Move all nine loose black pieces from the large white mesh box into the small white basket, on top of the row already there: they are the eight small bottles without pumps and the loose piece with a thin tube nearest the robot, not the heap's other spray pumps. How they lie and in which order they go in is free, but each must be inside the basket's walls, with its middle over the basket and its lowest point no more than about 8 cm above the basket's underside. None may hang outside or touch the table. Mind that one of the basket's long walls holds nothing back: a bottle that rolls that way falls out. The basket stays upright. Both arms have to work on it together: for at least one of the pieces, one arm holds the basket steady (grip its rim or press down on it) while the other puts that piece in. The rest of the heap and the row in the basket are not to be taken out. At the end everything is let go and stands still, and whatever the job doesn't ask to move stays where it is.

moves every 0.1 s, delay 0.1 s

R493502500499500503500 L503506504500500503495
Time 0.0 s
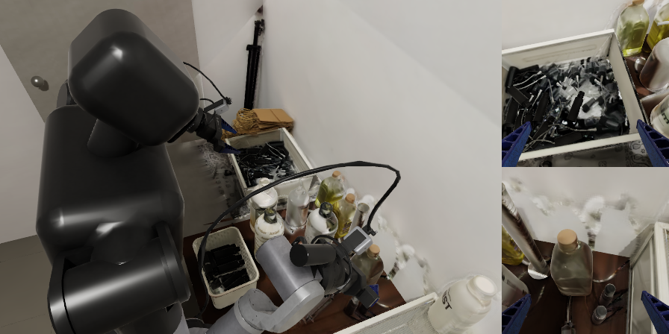C544 R564672342569559542553498415104e471666292 L488670457580558512514502401104e375643429

R486503500498501505500 L505512508500501507495
R471504501495502509487e512497492 L511524517501502514484
R459507501493503514487e518496491 L515534525501502519486
R450508501491502517480 L519539529501503522477
R444509502492502519487 L519542531501503524483
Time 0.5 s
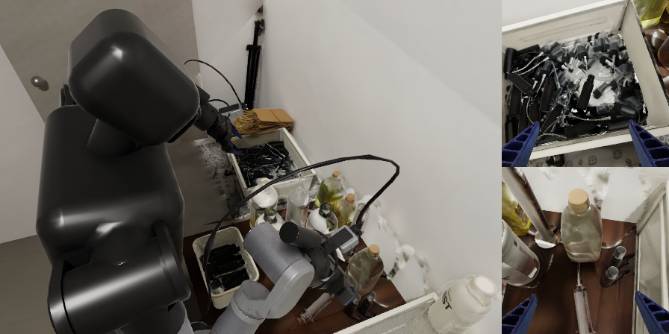C544 R550676342558574534549502413089e478663288 L493682464565575511511505401084e388642442

R442510499490501519481 L520543532502502525476
R434514494488502523487e593413460 L520543532503501525484
R428517489485503526481e574424489 L519541531503501524477
R428517486485504526487e551446509 L518540530503501524484
R437516491488502521482e526477519 L514531522502500518485
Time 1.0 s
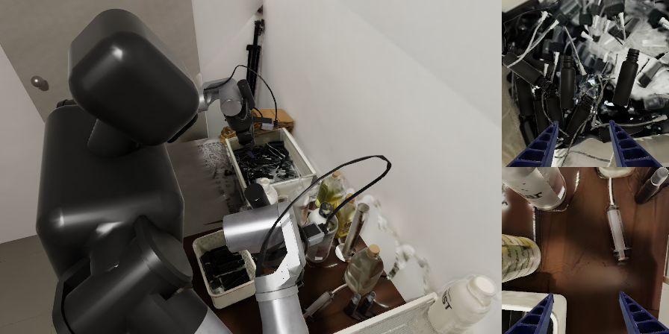C544 R519681343527594521544508411059e510639272 L502704481527595513503513401047e421638456

R444516499492501519488 L510521516502499513492
R452524503495501514489 L504513511501499508494
R460531504496501509495 L503507505500499504500
R471528503498500505500e500502506 L501503503
R482521503e506493502
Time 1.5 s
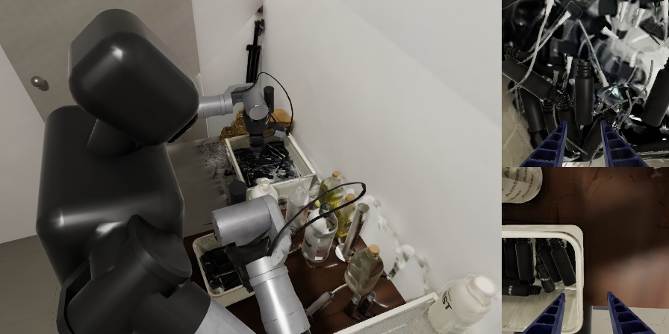C544 R494693343502599510540509409041e513639279 L506712487511598515501515401035e441635453

R496510500
R498504499
hold
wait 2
R501510501 L501511502498502498500
R502520501 L503522504496504496500
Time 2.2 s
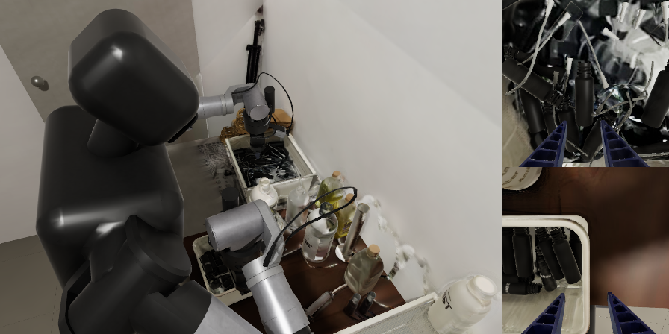C544 R491697344502599510540509409041e515637280 L507713487512598515500515401035e442635453

R500522500e502496498 L501527504496503497500
R499521500e505494500 L500525503497501498500
R502517501 L502519501
R500515500 L502515502
R500508501500500500483 L501508501500500500476
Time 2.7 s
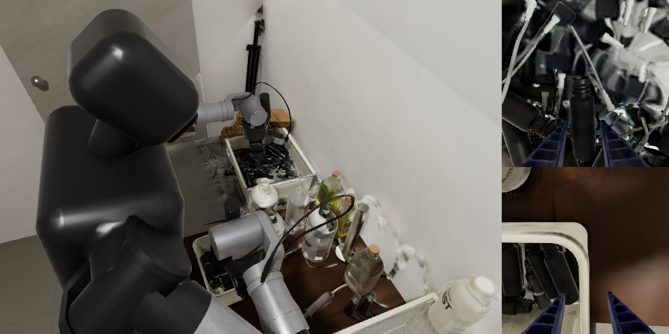C544 R492707344502599510540509409041e515637279 L508724488516598510496510401035e444637450

R499503500499500500483 L499503501500500501476
R500500500500500500476e507492503 L499501500500500500486
R500500500500500500485e508490502 L499500500500499500489
R501500499500499500482 L498492498500499500489
R499500500500499500489 L497484496500500500489
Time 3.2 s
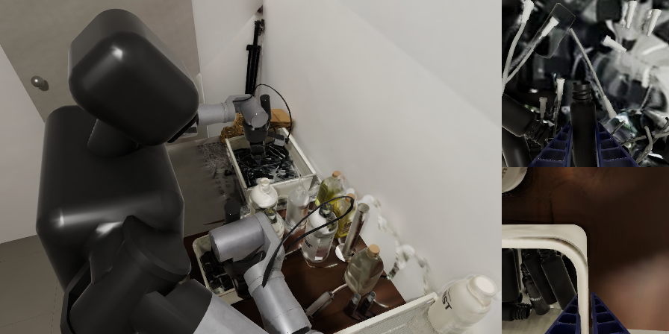C544 R492708344502600510540508409008e516636279 L508725488516598510497510401023e445637450

L498469494
L497459490
L498453490
Re505493502 L497454488
Re506493502 L498464491
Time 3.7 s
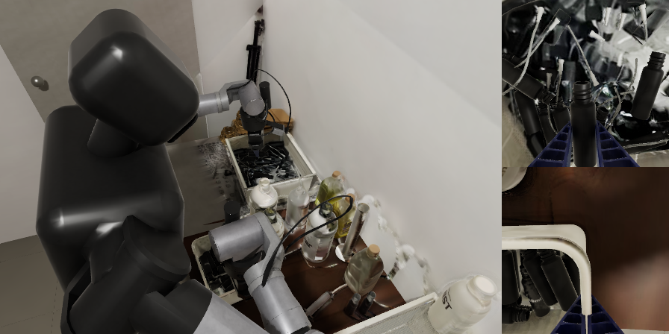C544 R492708344502600509541508409004e516635279 L506707484516598510497510401023e438635455

L499475494
L499489497
L500496500
hold
hold
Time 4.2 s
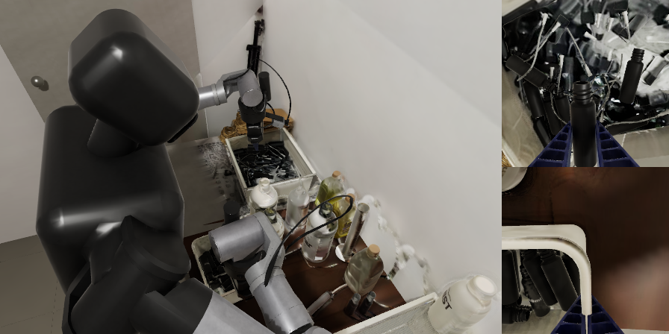C544 R492708344502600510541508409004e517634280 L505699482516598510496511401023e435633457

L497493491499498500490
L494486481498496501490
L490477466497495501490
L486470455497493501490
L484476445496492501490e487493507
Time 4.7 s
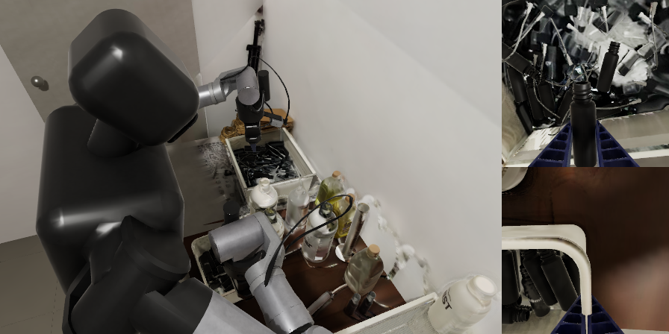C544 R492708344502600510541508409004e517634280 L502692472513599507504507400023e433633457

L482485439496492501490e488494506
L478495437496492502490
L479499434495492501490
L480501434495492500490e497506497
L479500434495491500490e500501500
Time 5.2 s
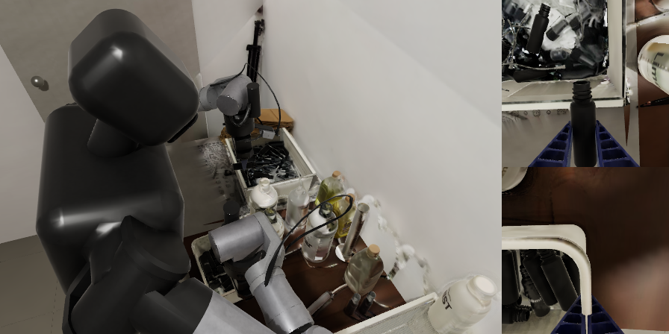C544 R492708344502600510541508409004e517634280 L492687440511599501523498403023e430635457

L479500435495492501490
L481499434495493500490
L483500432495494500490e520504493
L484500433496494500490e528502490
L486499433496495499490
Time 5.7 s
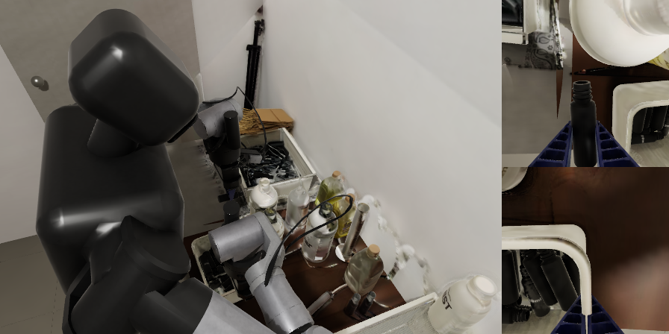C544 R492708344502600510541508409004e517634280 L482687406510599494541490409023e435638453

L486499432496496499490
L488510440497496499490e533508476
L490521449498497498490e524511475
L493534468500498498490
L496542484502500498490
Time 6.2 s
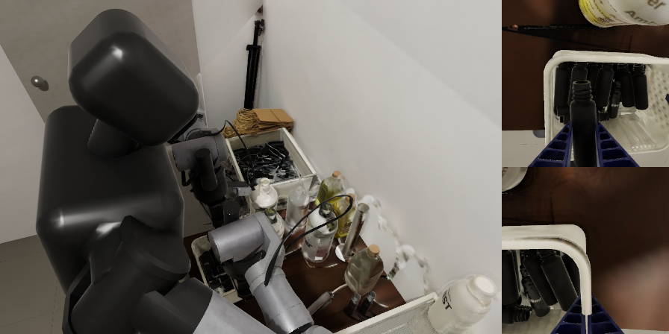C544 R492708344502600510541508409004e517634280 L477693377515598490549484414023e449643443

L496545493502500499490e493506499
L496543494501500499490e495503500
L497531499
L494522499
L497511499500500500514
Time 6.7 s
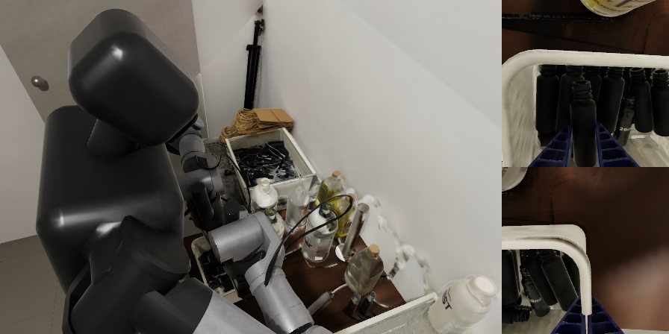C544 R492708344502600510541508409004e517634280 L476711373518598492549484414023e446646441

L498504499500500500512
L499501500500500500508e506495501
L498501501e506495502
L499501502
L499501502
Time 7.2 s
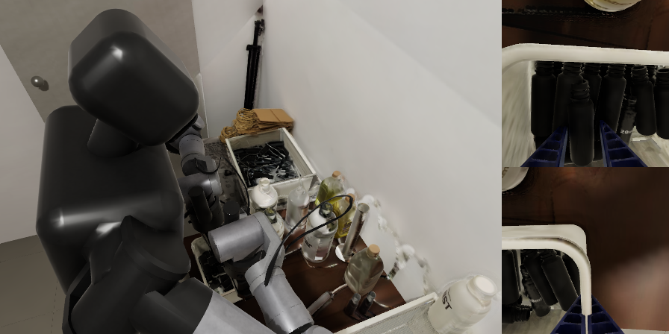C544 R492708345502600510541508409004e517634280 L476713372518598491549483414033e446646441

L499501502
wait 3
L499489503
L500477505500500502500
L502459507499500502500
L504446508498500502500
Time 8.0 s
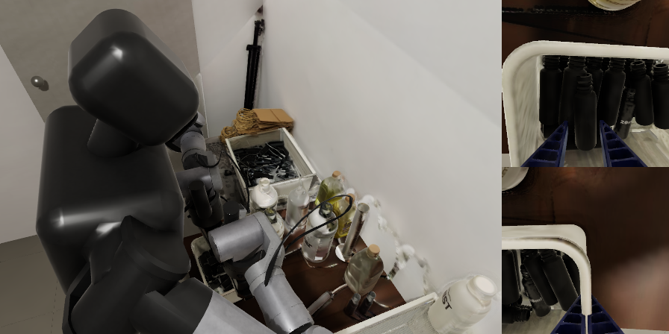C544 R491708345502600510541508409004e517634280 L474707374515599492549485414033e447643443

L509448521497505501500e514455527
L512456537498509501500e501443540
L516475555501512501500
L516491561500514501500
L515500568501513502500
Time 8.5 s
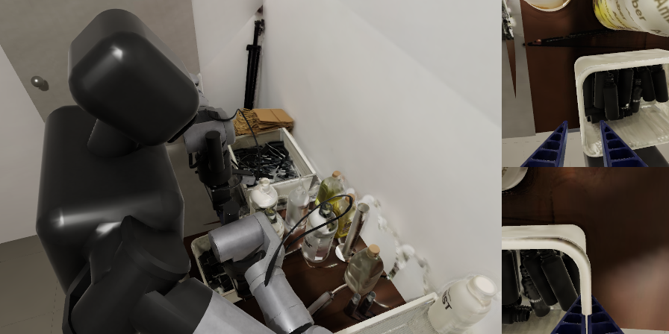C544 R491708344502600510541508409004e517634280 L478688392508599488534486407033e446623457

Re504495502 L514501568501513501500
Re504495502 L514502567501514501500
L514503569501514502500
R499500501500501501537 L514504569501514502500
R499500501500501501537 L514505568502513501500
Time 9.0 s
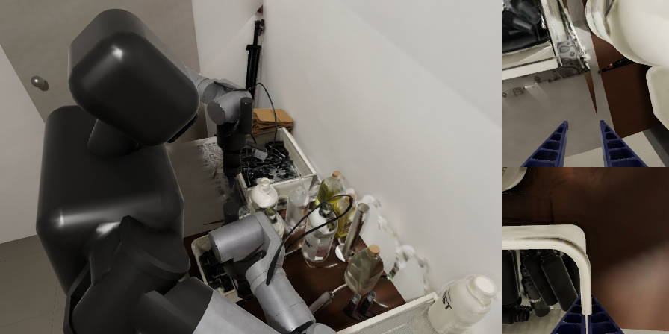C544 R492708344502600510541508409008e518632280 L484689428500599489505489401033e431610466

R499488499500500500527 L513505568502513501500e498502500
R499475498500500500507 L513504568502513501500e504506498
R508463491503500502500 L514505568502514501500
R515458484505500504500 L514505569502514501500
R525460476507500506500 L513510565502513500500
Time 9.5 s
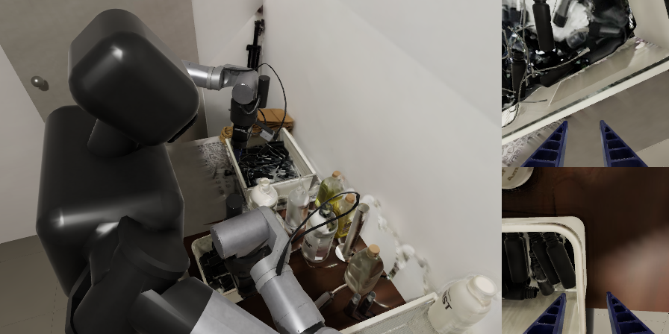C544 R493698341498599511540511409039e519625275 L489692463494600493475492404033e432611465

R530463473509500508500 L512516563503512500500
R531468471508502508500 L507533541502507500500
R530471474508502507500 L503546520501502499500
R521480482505502505500 L500541506
R515489490502502502500 L499527502
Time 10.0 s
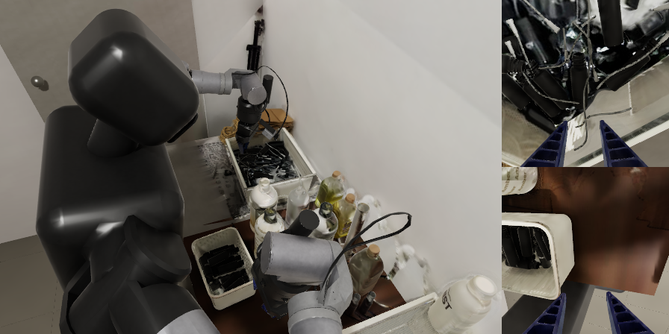C544 R505681328484596524539529412039e512601250 L492707484493600497459494409033e442617461

R505495497 L503511501
R503498499 L502504500
L504499501
L504499500
L504499500
L504499500
L503499500
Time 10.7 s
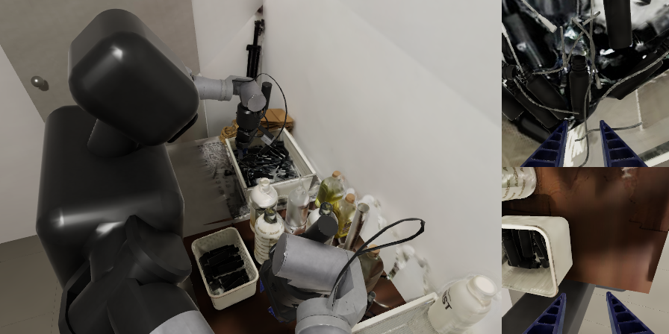C544 R507679326483595526538530412039e509597248 L491712484493600497460494409033e443620460

L502500500
hold
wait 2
L500511501499500498500
L500523501498501497500
L497528500498500498500
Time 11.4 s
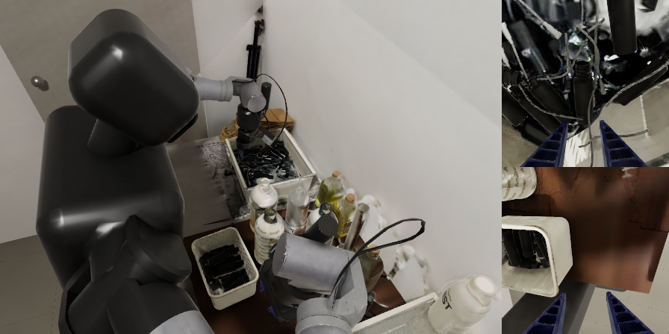C544 R507679326483595526537531412039e509597248 L492715485496600497459495409033e443621459

L497527500499500498500
L498521500
L497517499
L498509500500499500477
L498504500500499500477
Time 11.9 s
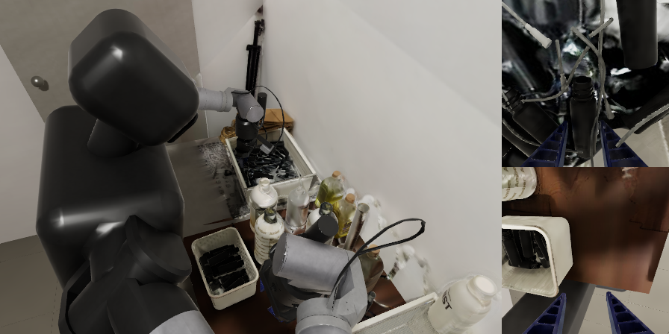C544 R507679326483595526537531412039e509597248 L492725484498600495458495409029e445627456

L499501501500500500487
L499500501500500500489
L501493498500500500489
L503485495500500500489
L507470490
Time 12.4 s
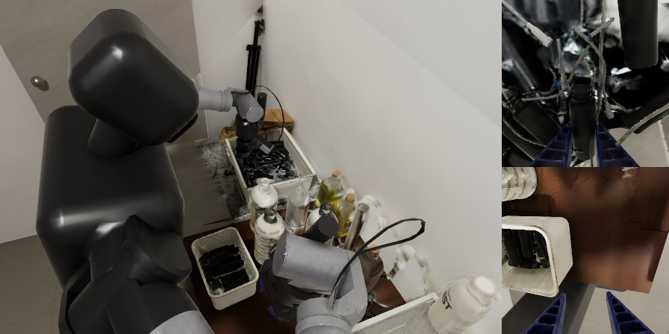C544 R507679326483595526537531412039e509597248 L492724484498600496459495409023e444626457

L510459485
L513454485
L513454485
L510465488
L508475492
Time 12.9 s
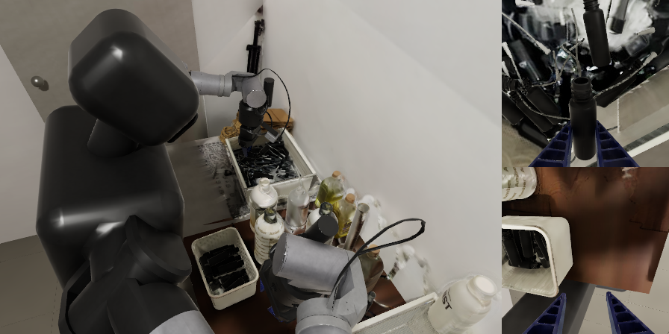C544 R507679326483595526537531412039e509597248 L496704478498600495459495409023e440617462

L503488496
L502495499
hold
hold
L497492490499497500490
L495485480498495501490
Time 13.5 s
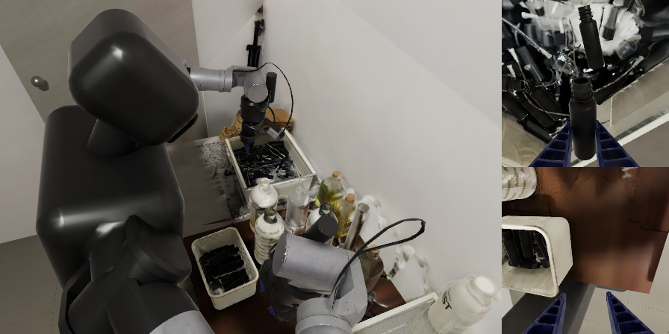C544 R507679326483595526537531412039e509597248 L497699476498600495460495409023e440614463

L491476463497492500490
L487470450497489500490
L483477440497488500490
L483488434496487500490
L480496431495486500490
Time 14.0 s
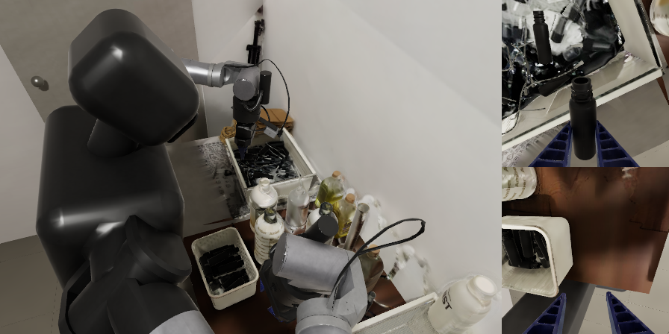C544 R507679326483595526537531412039e509597248 L492688453499599490481490402023e432610466

L481499431495486499490
L480500431496486499490e492513499
L481500431496485499490e497518497
L483500429495486498490
L485499429496487498490
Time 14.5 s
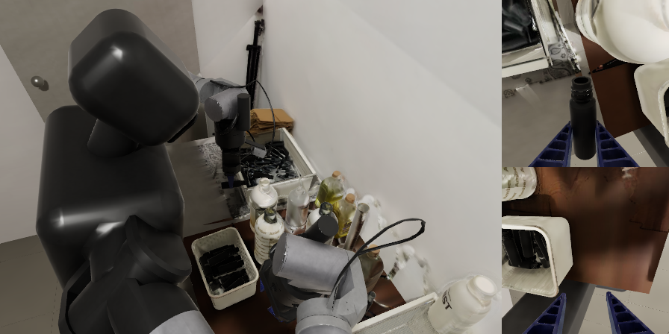C544 R507679326483595526537531412039e509597248 L483687418505598483512483402023e430615465

L489500428496488498490
L493499428496490498490
L495499429497490498490
L496500429497490498490
L496515441498493498490
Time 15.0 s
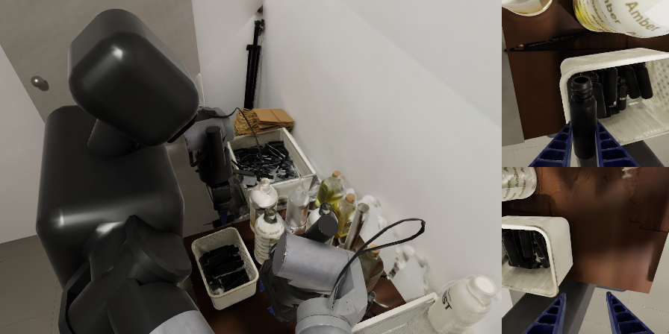C544 R507679326483595526537531412039e509597248 L479687382513597480535476409023e444630455

L496529454499495498490
L494541472500497499490
L494546484e493516489
L494541493501500500490e492511495
L494532496
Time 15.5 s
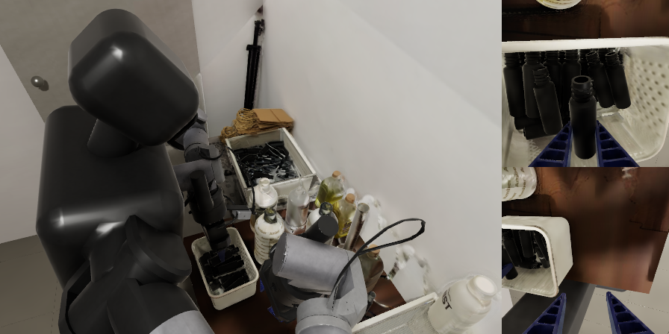C544 R507679326483595526537531412039e509597248 L478703364519596479540473412023e449643442

L492521501
L492514507
L493508512
L492504513
L495501507500500500514
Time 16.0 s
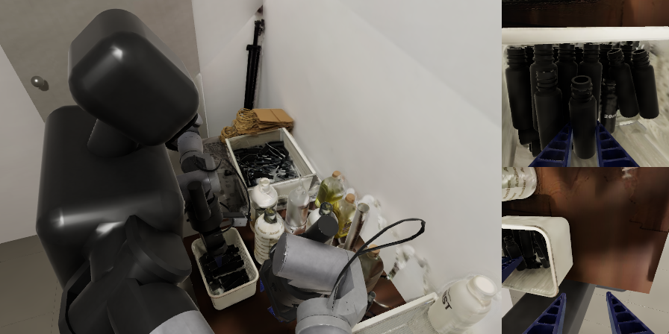C544 R507679326483595526537531412039e509597248 L475712367519596480540474412023e445645443

L498501502500500500512
L499500500500500500508
hold
hold
hold
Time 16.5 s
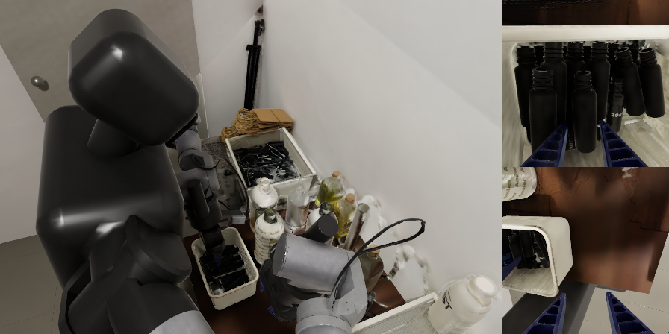C544 R507679326483595526537531412039e509597248 L474712368519596480540474412033e444643445

L501489500
L503476500500500501500
L510457500499501501500
L513444500
L519450521500503500500
L519463541500506500500
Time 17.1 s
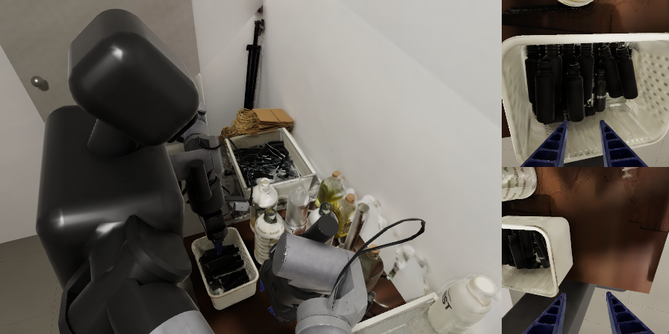C544 R507679326483595526537531412039e509597248 L476695370515597480540475412033e449637447

L522481561502505500500
L520494566503506500500
L518500570503505501500
L517500570503505501500
L519501570504507500500
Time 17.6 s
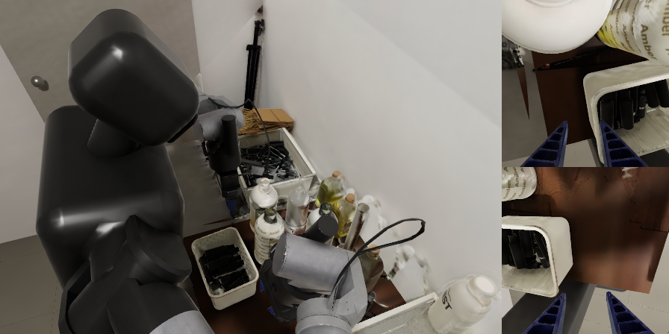C544 R507679326483595526537531412039e509597248 L485688401510598481527479406033e438619462

L519502570504509501500
L521504569505511501505e495496502
L523506569507513500505e502501499
L522508567507514500505
L522507568507514501500
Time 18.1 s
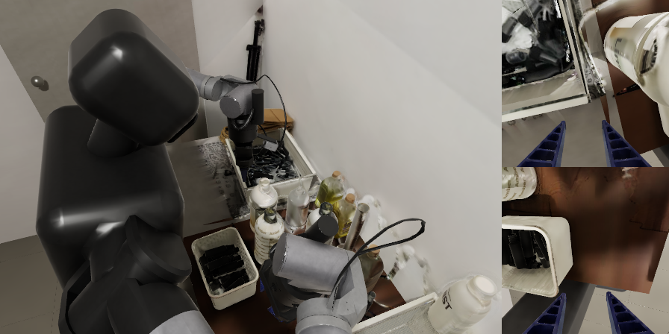C544 R507679326483595526537531412039e509597248 L494690436506599489504489401038e433614465

L522510567507514500500
L522513566506514499500
L517530547504509500500
L512544529503504500500
L505541510
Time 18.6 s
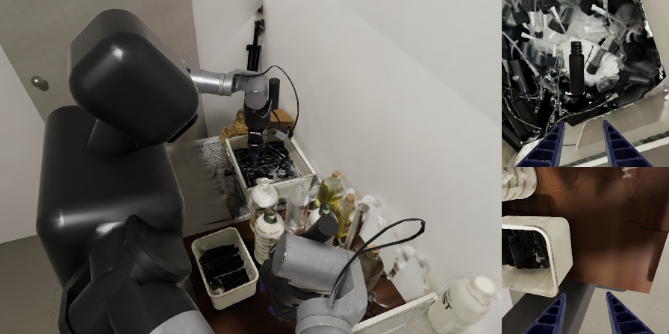C544 R507679326483595526537531412039e509597248 L505700466505600498480499402039e440616462

L500529504
L501514500
L499505500e499507498
Le499505499
hold
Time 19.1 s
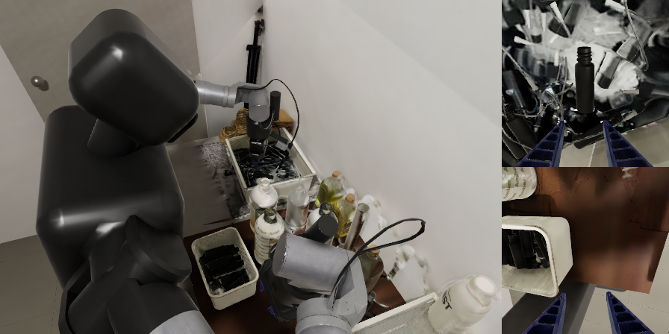C544 R507679326483595526537531412039e509597248 L505710468505600499479500402039e443622459

hold
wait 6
L501512500
L501523500
L499528500
L499526502
